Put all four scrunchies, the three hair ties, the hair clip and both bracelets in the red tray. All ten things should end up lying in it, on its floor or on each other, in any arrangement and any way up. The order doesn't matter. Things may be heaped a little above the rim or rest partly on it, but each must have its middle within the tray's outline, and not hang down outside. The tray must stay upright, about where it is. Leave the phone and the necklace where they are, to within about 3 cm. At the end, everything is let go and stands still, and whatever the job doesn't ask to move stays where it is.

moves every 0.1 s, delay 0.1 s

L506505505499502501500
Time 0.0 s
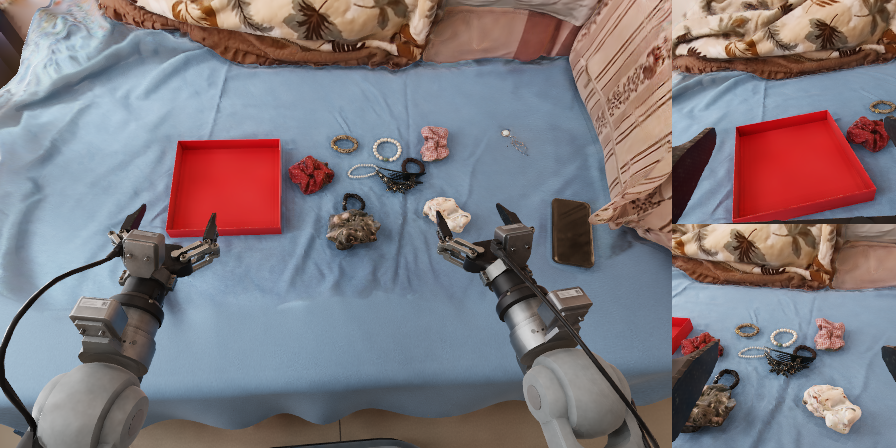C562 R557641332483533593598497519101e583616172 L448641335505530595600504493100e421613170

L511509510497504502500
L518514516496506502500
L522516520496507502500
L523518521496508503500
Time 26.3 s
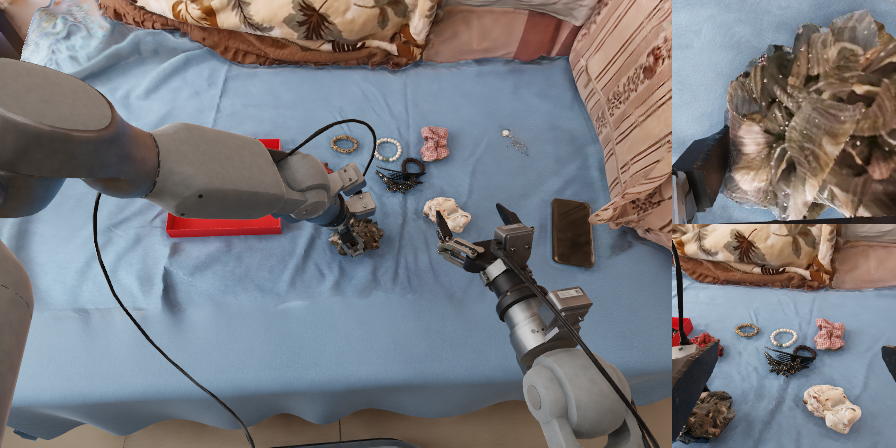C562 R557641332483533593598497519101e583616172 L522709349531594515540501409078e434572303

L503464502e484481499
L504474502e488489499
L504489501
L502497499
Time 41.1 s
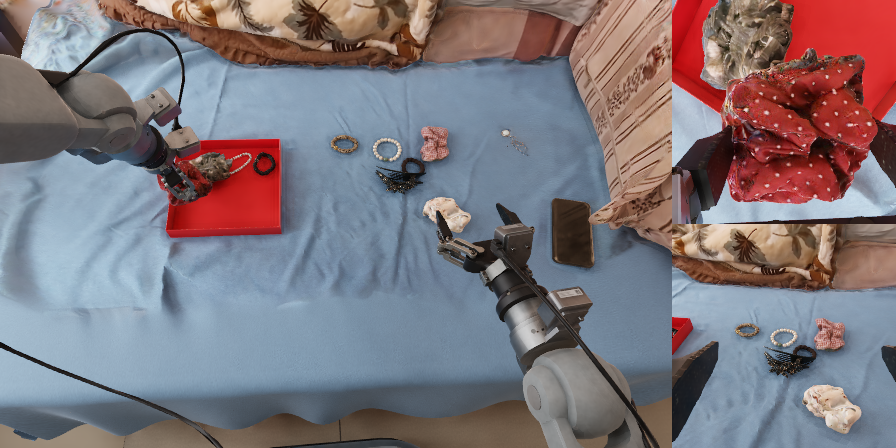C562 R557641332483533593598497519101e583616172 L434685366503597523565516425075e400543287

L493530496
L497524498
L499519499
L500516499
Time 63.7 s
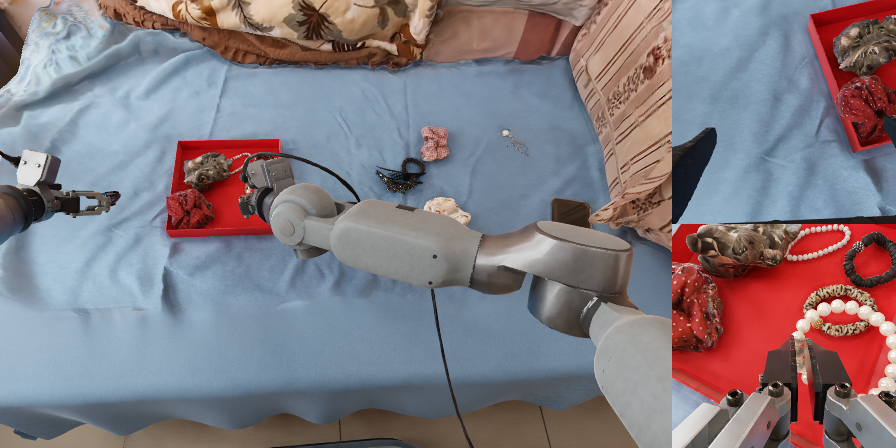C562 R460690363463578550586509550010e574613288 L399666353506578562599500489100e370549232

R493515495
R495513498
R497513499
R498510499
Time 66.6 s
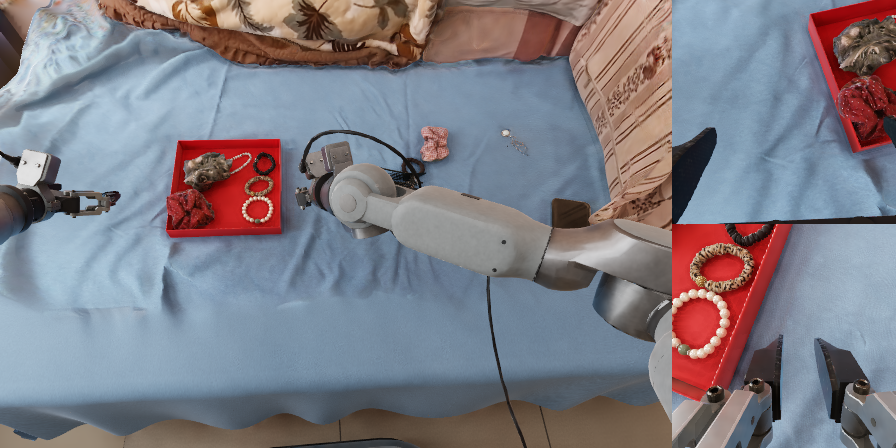C562 R492690367473585545591507541023e593608286 L399666353506578562599500489100e370549232

R533497513498502498500e516481507
R534497515499502498500
R535500514498502497500
R535500513498503497500
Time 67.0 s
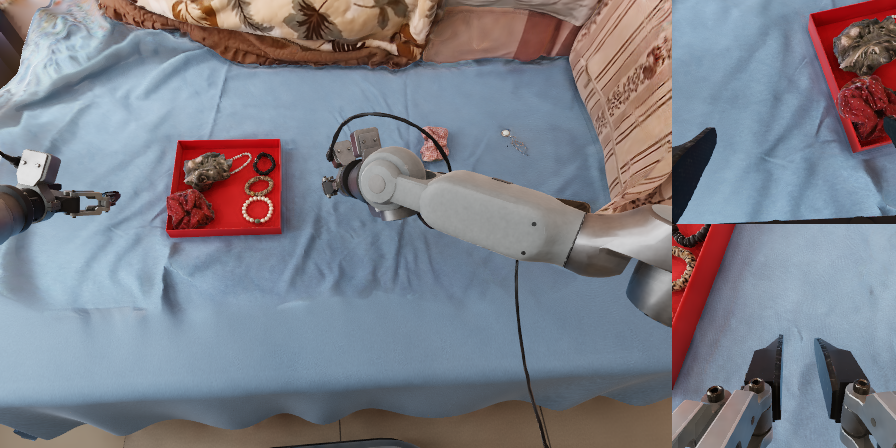C562 R505690372476587543592506539023e599602288 L399666353506578562599500489100e370549232

R534498514498503498505
R535498514498503498505e514481505
R536497516499503498505e513479506
R536498516499502498500
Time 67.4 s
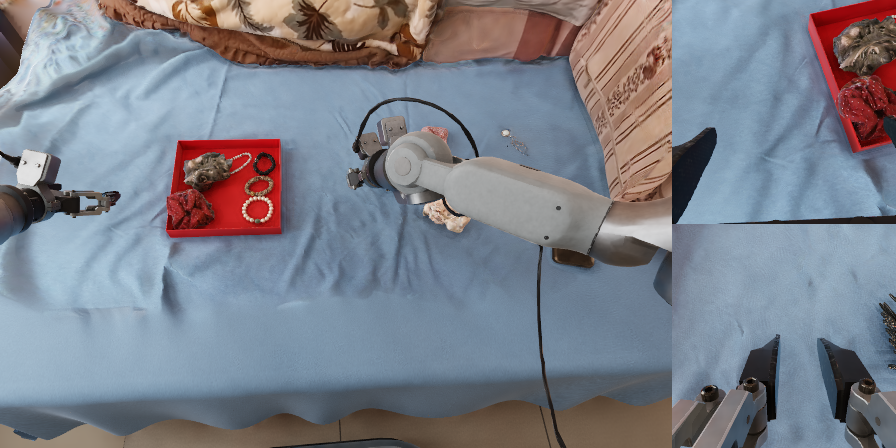C562 R519690376481589540594504535028e604597288 L399666353506578562599500489100e370549232

R536500513498503498500
R536499513498503497500
R535499513498502498500e508482505
R535498514498503498500e508480506
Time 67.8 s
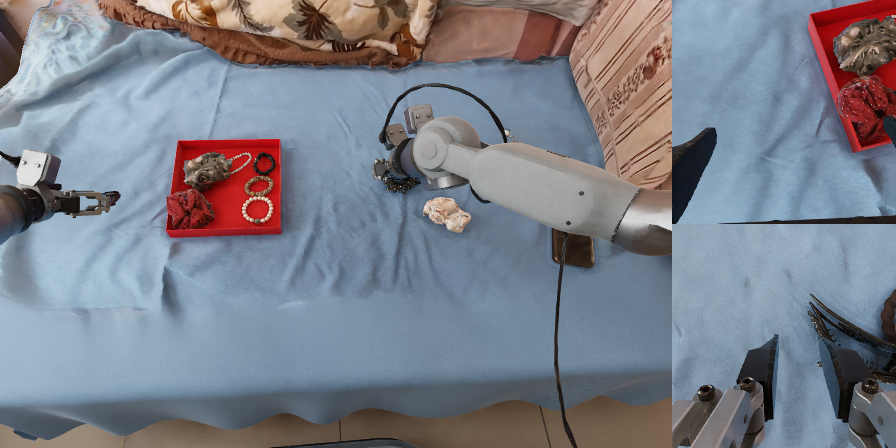C562 R532691381484591538595503532029e608592289 L399666353506578562599500489100e370549232

R539499516498503497500
R536499514498502498500
R524499510
R521499508500502498500e502486506
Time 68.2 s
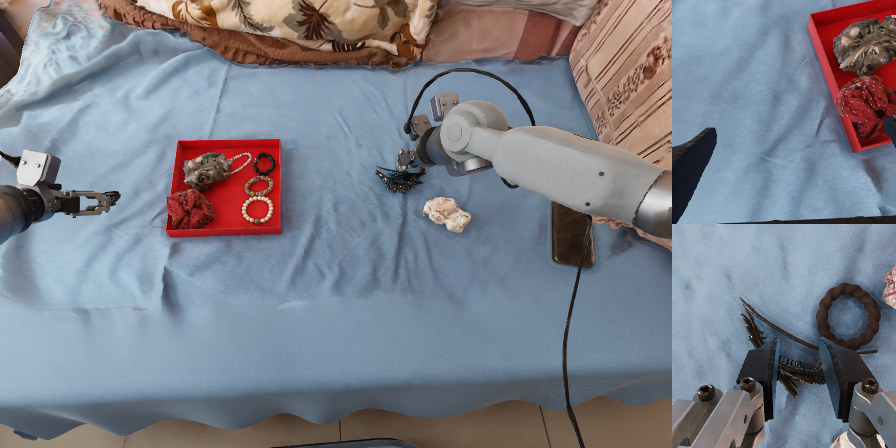C562 R546691386488593536596501529029e610587290 L399666353506578562599500489100e370549232

R519500507499501498500e500484508
R524499510499502498500
R516499507
R511501505
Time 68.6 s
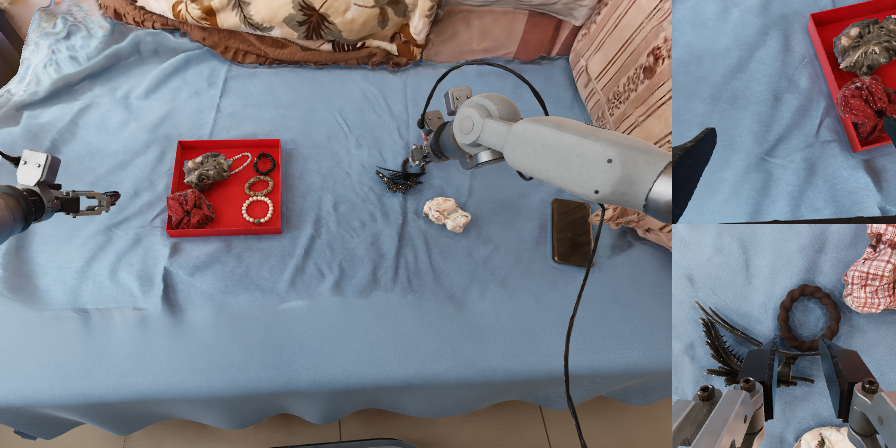C562 R553691389491593534596500527029e610582292 L399666353506578562599500489100e370549232

R510501505e498488507
R512501506500501499500e497485509
R511500506
R507500505500500499500
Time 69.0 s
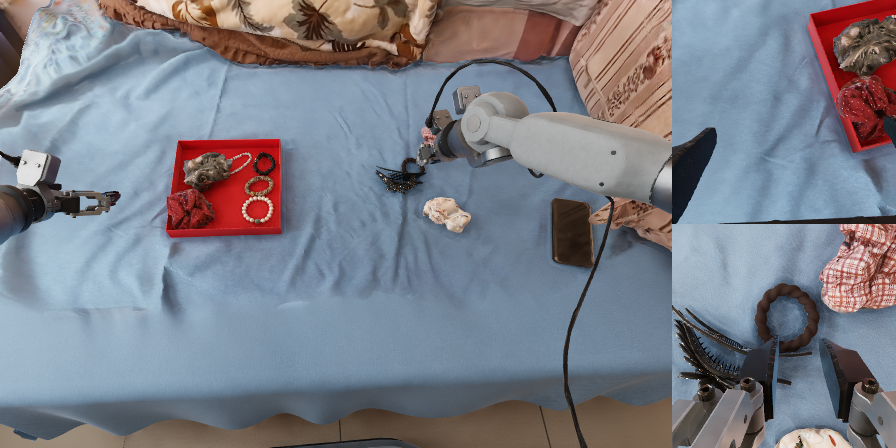C562 R557692390491594534597500526029e610579294 L399666353506578562599500489100e370549232

R507500504
R507499505e496490506
R507500504500500499500e496489507
R506499504
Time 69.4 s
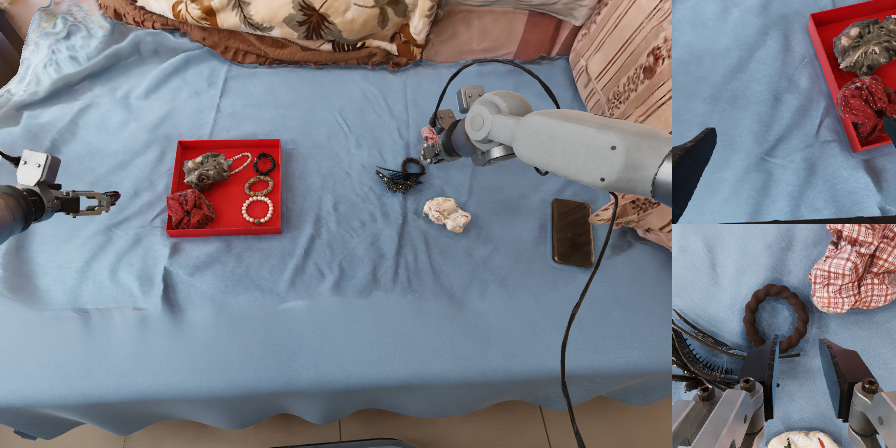C562 R559693391492594533597499526029e610578295 L399666353506578562599500489100e370549232

R501499503
R499499502
R499498501
R499498501
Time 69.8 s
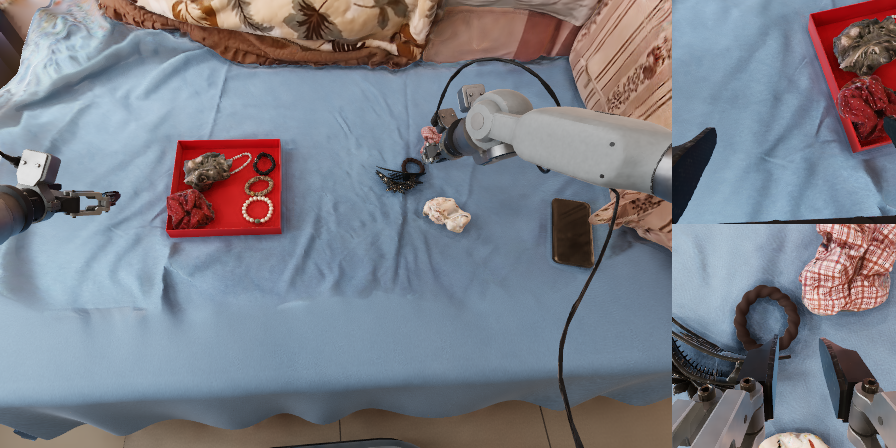C562 R560693391493594533597498526029e609576296 L399666353506578562599500489100e370549232

R499498501
hold
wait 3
R499505501496507500500
R498510501493512499500
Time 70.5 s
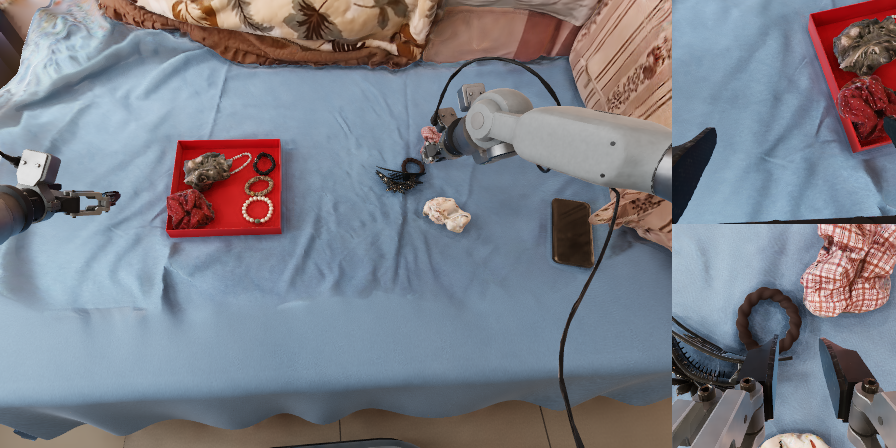C562 R560693391493594533597499524029e608577296 L399666353506578562599500489100e370549232

R495514504493511499500
R498518505494510499500
R503517505497506499500e477504511
R503516504e483500509
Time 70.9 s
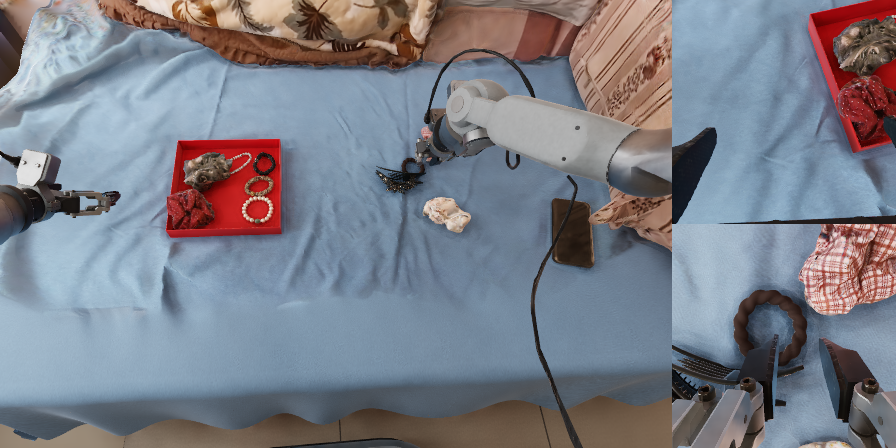C562 R558699393498597525600500510029e599581300 L399666353507578562599500489100e370549232

R506511505
R503507504
R500506501500500500493
R500506499499500500493
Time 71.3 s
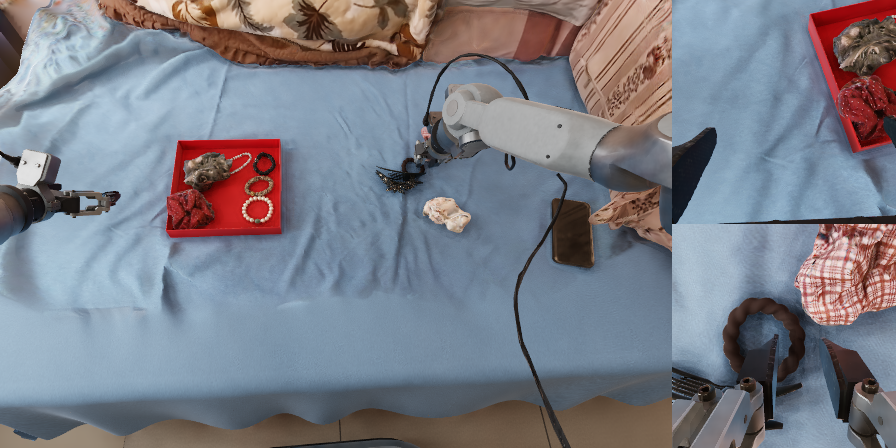C562 R559702395499597525600499509028e595581302 L399666353507578562599500489100e370549232

R500504500499500500473e494497504
R500502500500500500476e496496503
R501500501501500499487
hold
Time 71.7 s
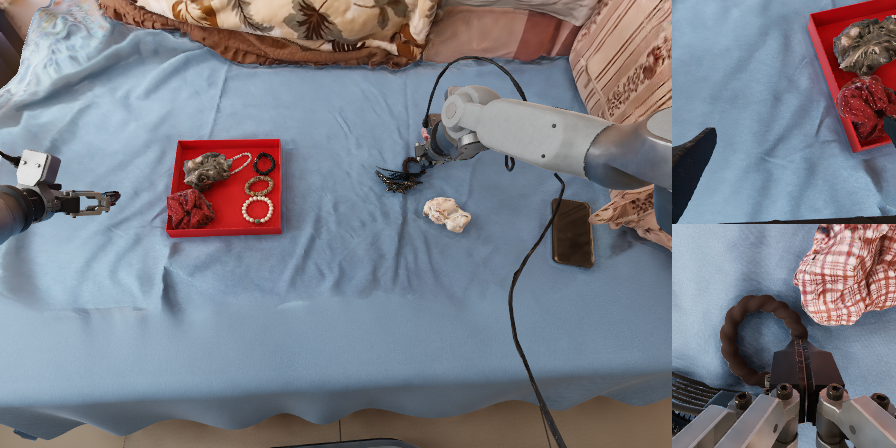C562 R559704395499597524600499508004e593580303 L399666353507578562599500489100e370549232

hold
hold
R500493499
R500485499
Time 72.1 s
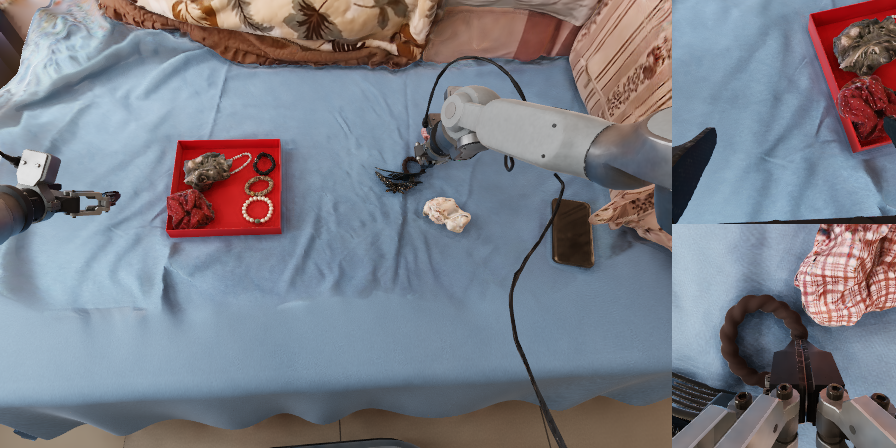C562 R559704395499597524600499508004e593580303 L399666353507578562599500489100e370549232

R499473502
R497465502
R496476502e507481502
R496491501e500490503
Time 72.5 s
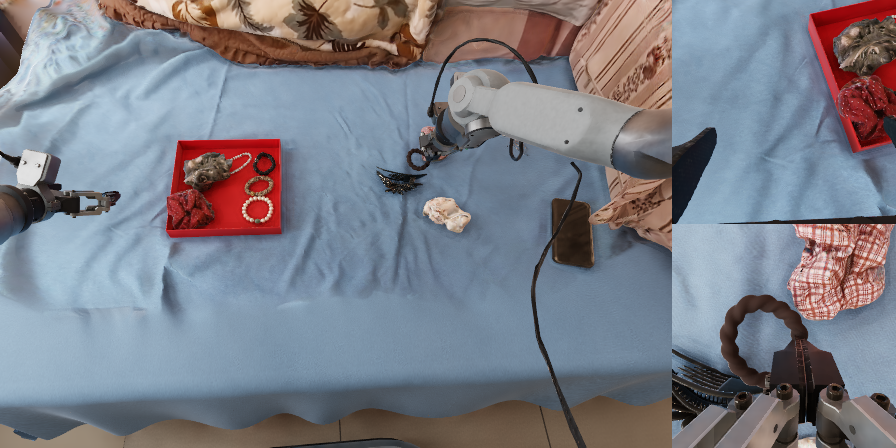C562 R560694395500597524600499508004e598575303 L399666353507578562599500489100e370549232

hold
hold
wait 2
R493494499501498501497
R487488497501496501497
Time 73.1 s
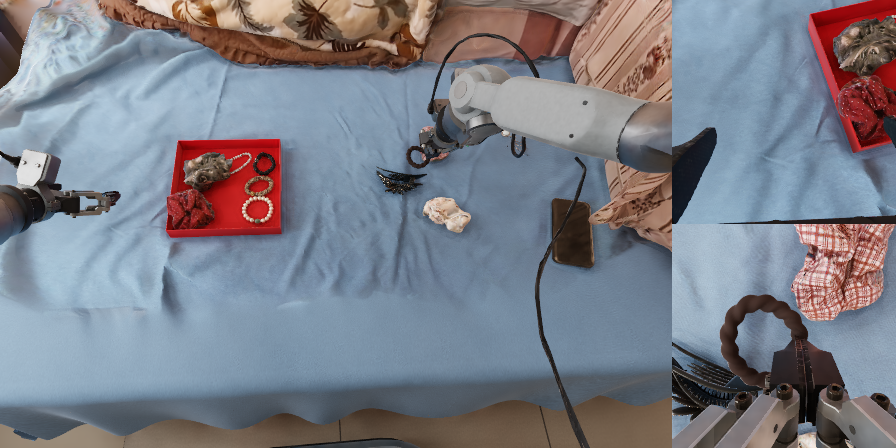C562 R559692394499597524600499509004e599572303 L399666353507578562599500489100e370549232

R478488494502495501497
R470491492503494501497
R465495488503493501497e497492503
R465496489503493501497e495492504
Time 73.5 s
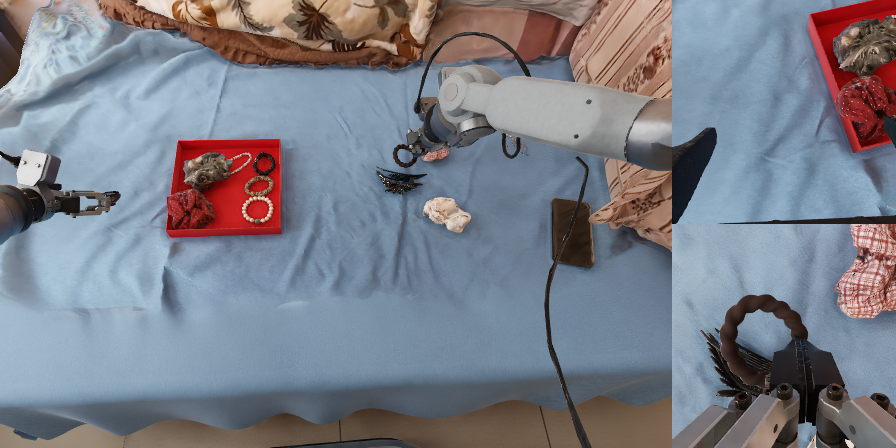C562 R549688392495596528599500516004e600570303 L399666353507578562599500489100e370549232

R465498489503493501497
R465500489503493501497
R466501488503493501497
R466501488502493501497
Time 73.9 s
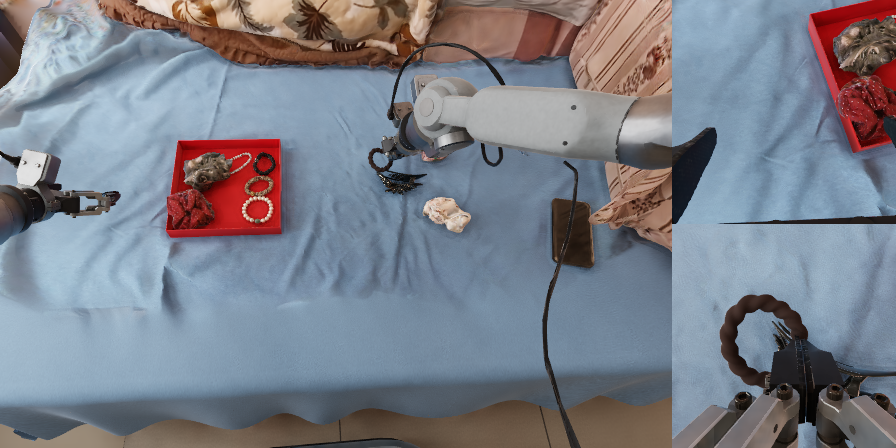C562 R535687388491594532597501525004e597568305 L399666353507578562599500489100e370549232

R466502487502493501497
R465502488503494501497
R466503487503494501497
R465502487503493501497
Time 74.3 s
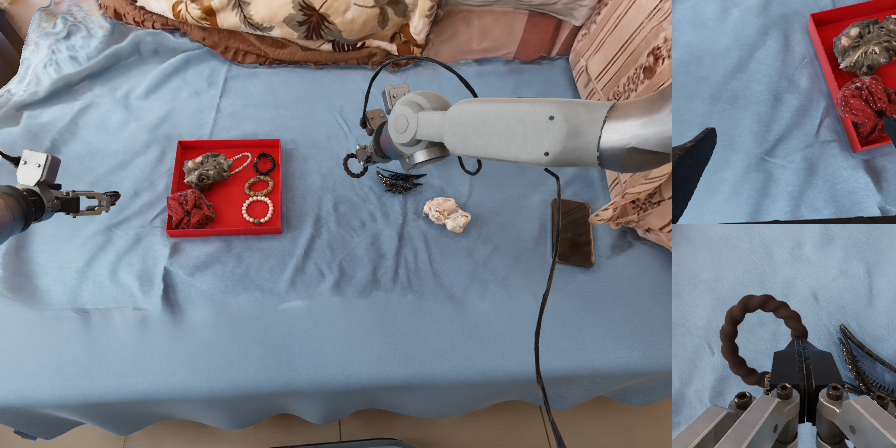C562 R522687384487593534594502533004e594569306 L399666353507578562599500489100e370549232

R466502488502493501497
R466502488502493501497
R466502488503493501497
R466502487503493501497e490513500
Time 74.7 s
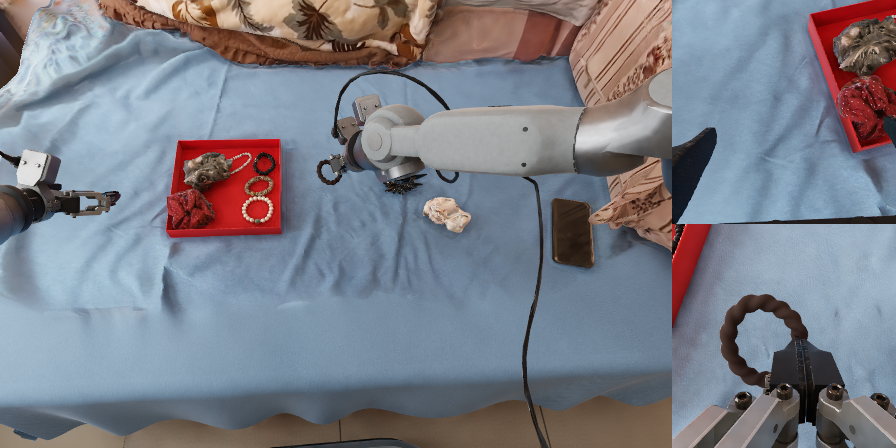C562 R506687379481591537590502543004e589571307 L399666353507578562599500489100e370549232

R466503487503494501497e490515500
R465502487502494502497
R463501488502493502497
R465500490503494501497
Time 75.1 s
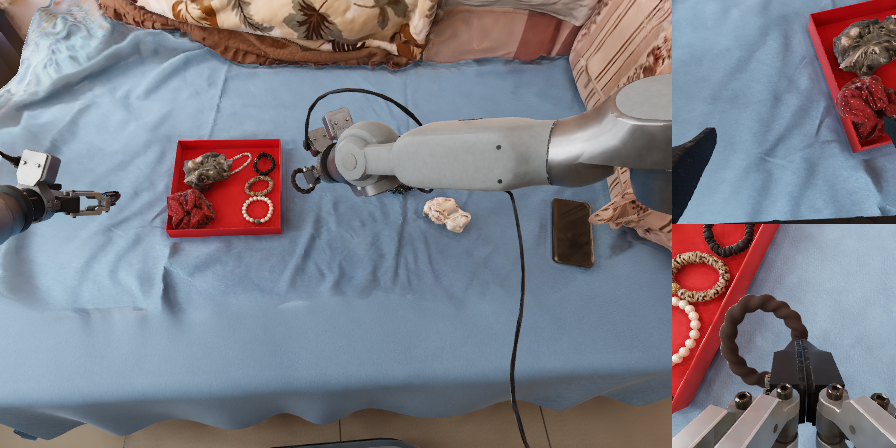C562 R492687374475589539586501552004e584575308 L399666353507578562599500489100e370549232

R466501490503494501497
R467502489503494501497e488517498
R468503490503494501497e488520496
R466504488502494502497
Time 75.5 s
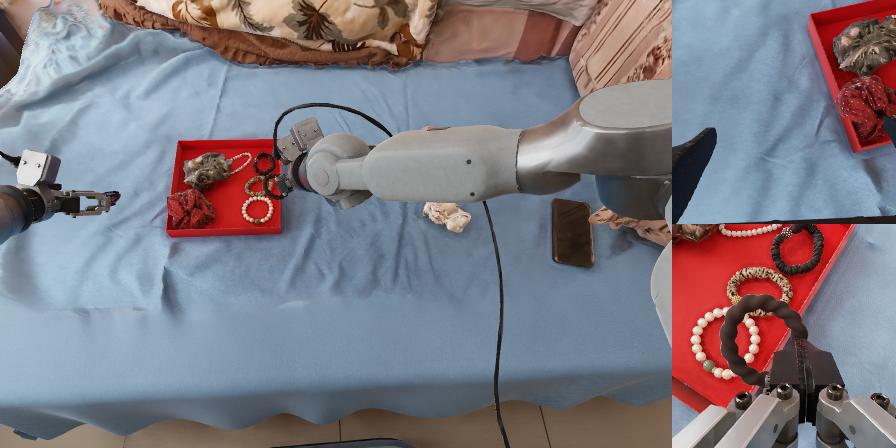C562 R478687370470587540580500560004e577579308 L399666353507578562599500489100e370549232

R466505490503494501497
R467507491503494501497
R472512491502494501497e484520494
R479514494502496501497e488522492
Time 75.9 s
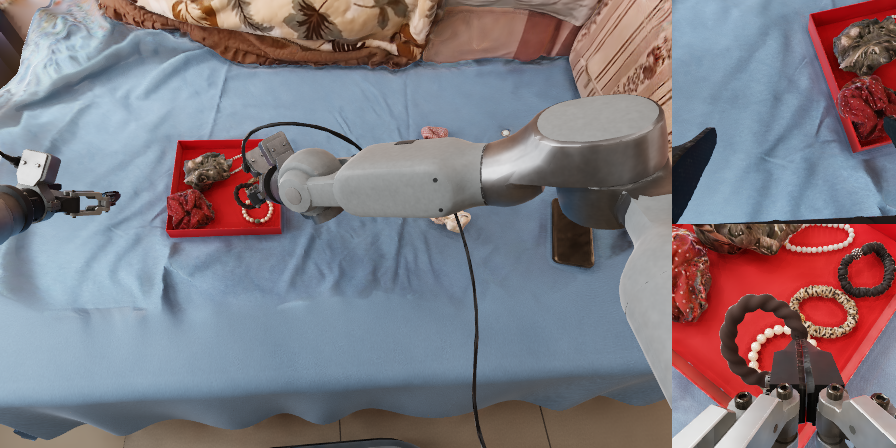C562 R463688365464584541574499567004e570584308 L399666353507578562599500489100e370549232

R484514495501498501497
R488513497
R494513499
R498513499e496515493
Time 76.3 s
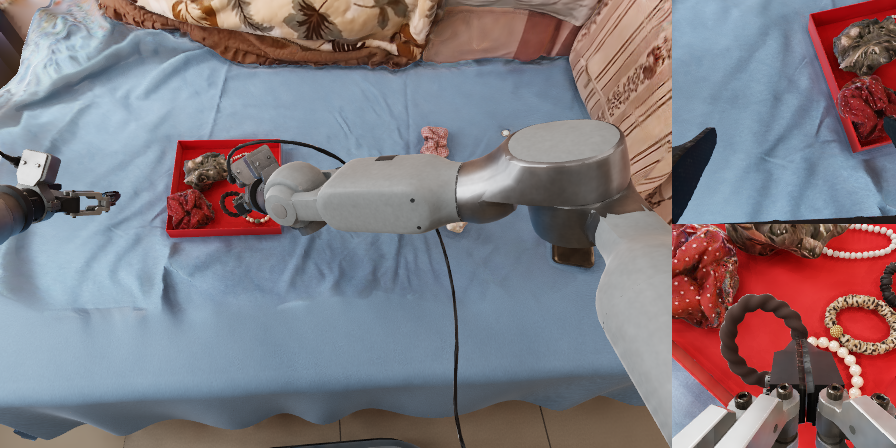C562 R456693363462583541572499570004e565590306 L399666353507578562599500489100e370549232

R498510499e498515492
R498509499
R497508500
R497508500
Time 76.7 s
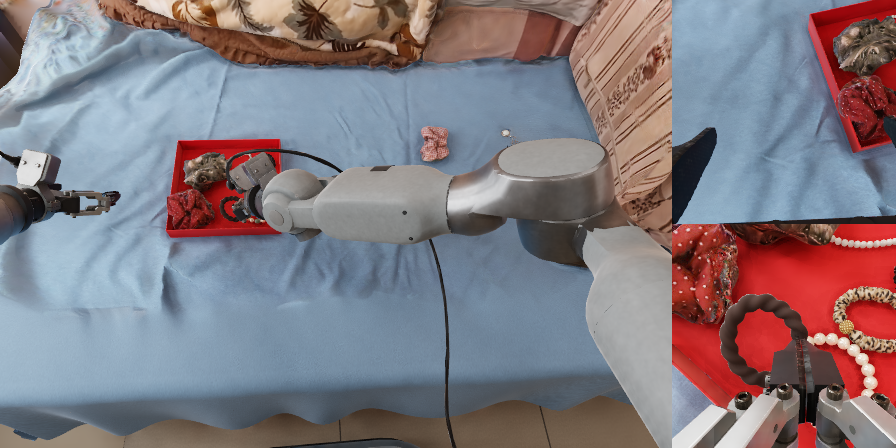C562 R455697363462583541572498570004e563594304 L399666353507578562599500489100e370549232

R498506500
R501505500501500500523e502510494
R501505500501499500523e503510494
R502505498499500500518
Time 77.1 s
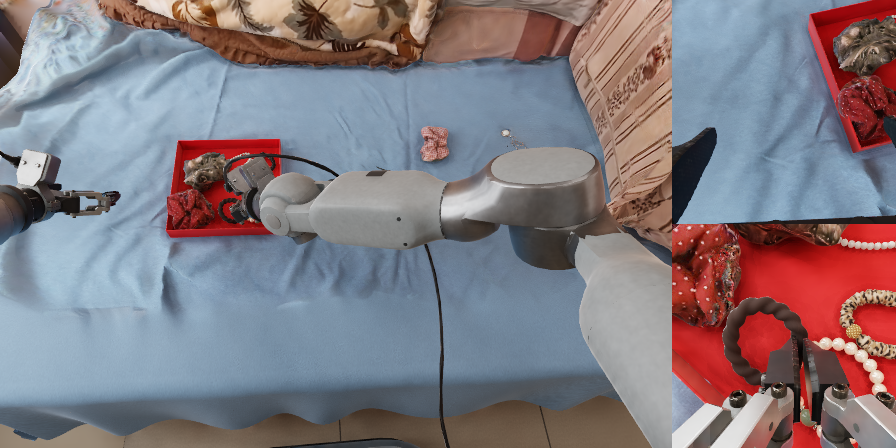C562 R454699363462583541571498570015e562596302 L399666353507578562599500489100e370549232

R502502501499501500505
R502500502
R502501501
R502502500
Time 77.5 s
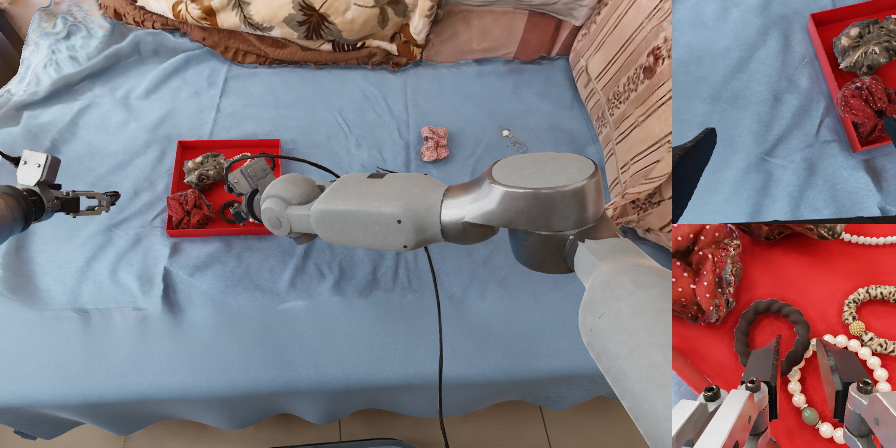C562 R454699363461583541571498570026e562597302 L399666353507578562599500489100e370549232

R502502500
R502501500
hold
hold
hold
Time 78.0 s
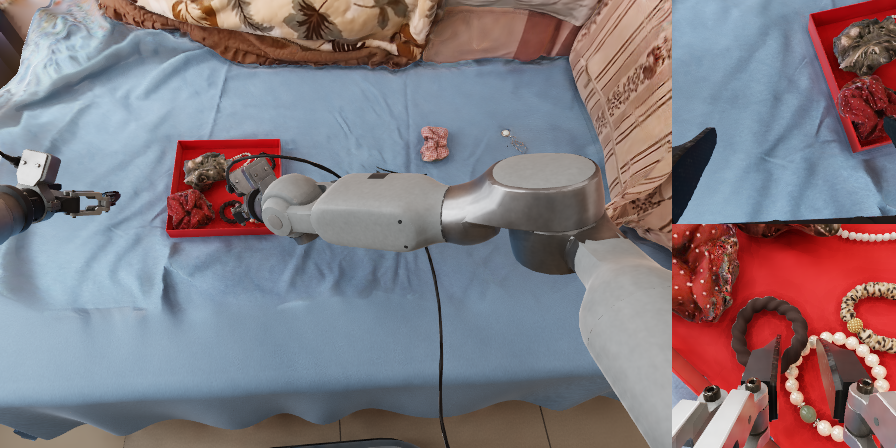C562 R455700363462583541571498570026e563597302 L399666353507578562599500489100e370549232

hold
R504493499
R508486497
R517481500501497500500
R523479501501494501500
R531484504501494500500e537489500
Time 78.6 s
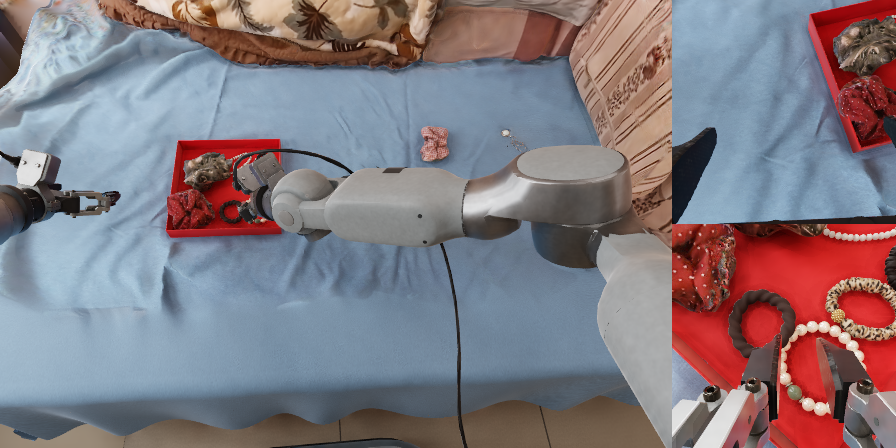C562 R460695362461583540570499572026e570595303 L399666353507578562599500489100e370549232

R532489504501494500500e535492497
R529492503500495502500
R531494505501495501500
R533495507501495500500
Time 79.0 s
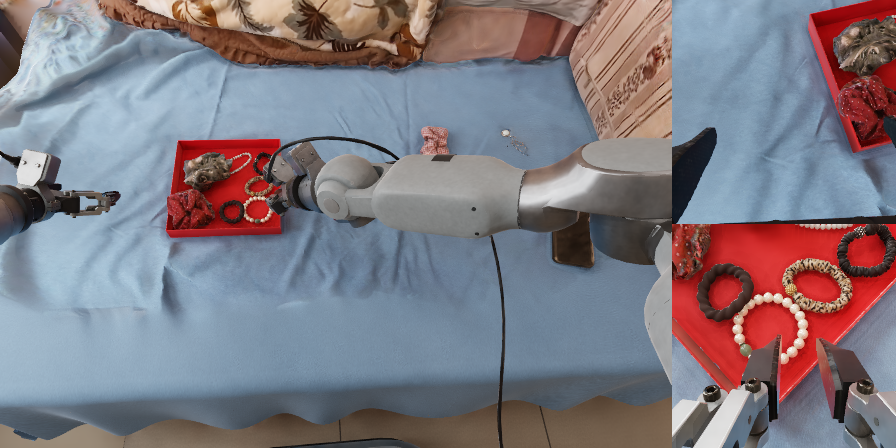C562 R473691363457582537564499577026e584590302 L399666353507578562599500489100e370549232

R533496506501494500500
R533496507501494501506
R534498507501495501506
R535498508501495500511
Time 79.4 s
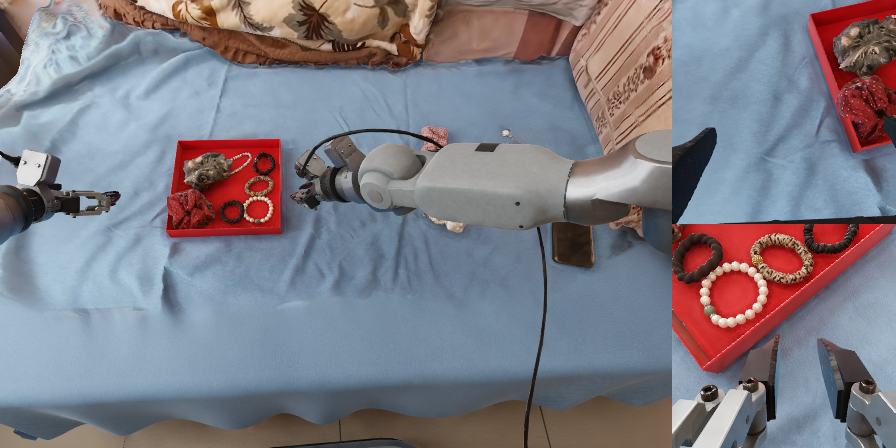C562 R487690366453582534558499582029e594585301 L399666353507578562599500489100e370549232

R535498508501495500508
R535498510501495500511e520496491
R536499509501495500507e519498490
R535499509501496501510
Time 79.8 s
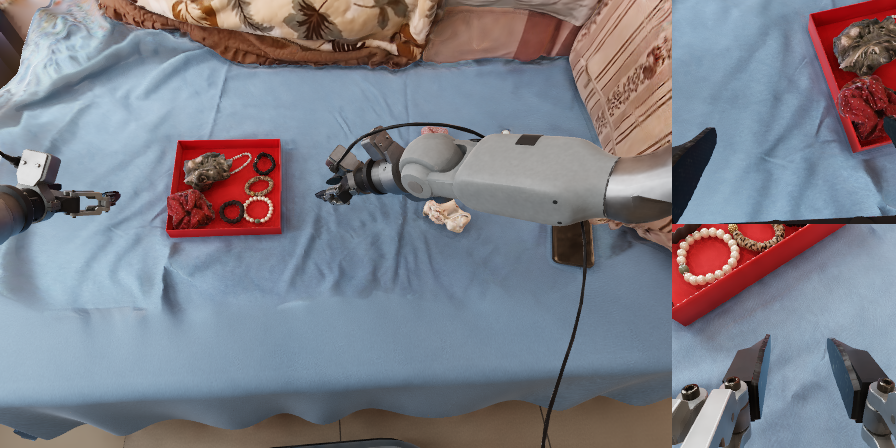C562 R501689368450581531551499586041e602581298 L399666353507578562599500489100e370549232

R535499508501496500507
R536498509501495500510
R535497510501495500507
R538499510501496499511
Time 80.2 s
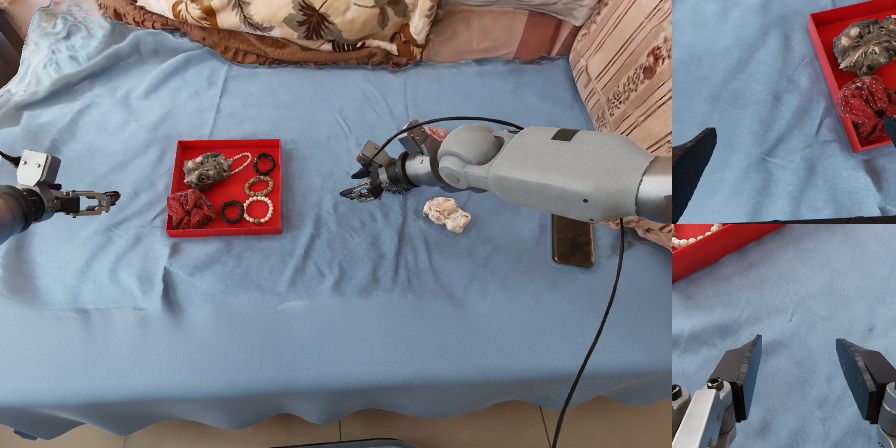C562 R514688370447580527544499590053e608579295 L399666353507578562599500489100e370549232

R537499509501495500508
R537499509501495500511e509501493
R538499510501496499507e507503493
R536499510501496501507
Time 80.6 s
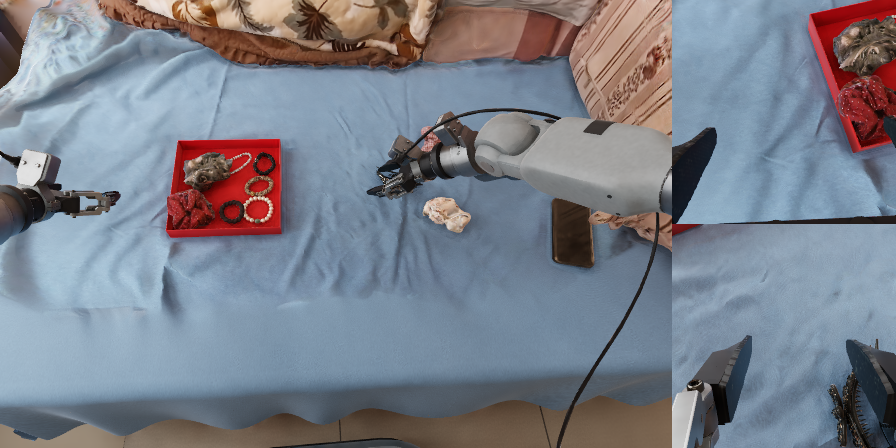C562 R528688373445580523537498593065e612578293 L399666353507578562599500489100e370549232

R535500509501495501500
R525502507
R522503506500498499500
R519503503500496500500
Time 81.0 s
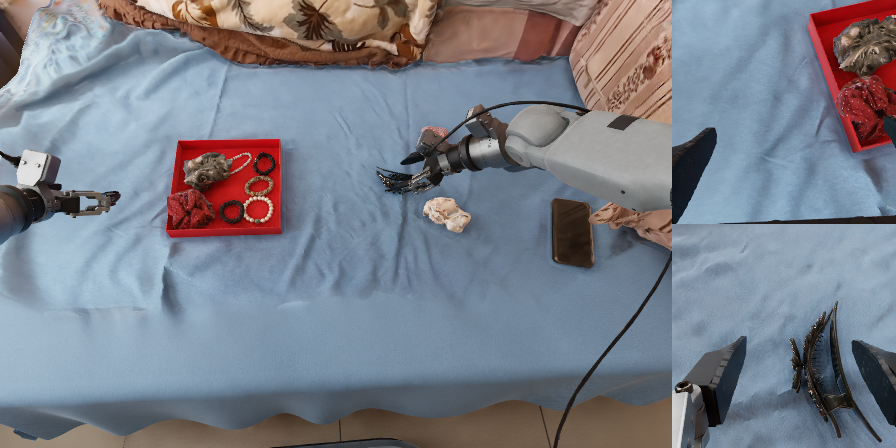C562 R539687375442579521532498595070e613578292 L399666353507578562599500489100e370549232

R523504506
R515504503
R509505501500498499500
R508506501
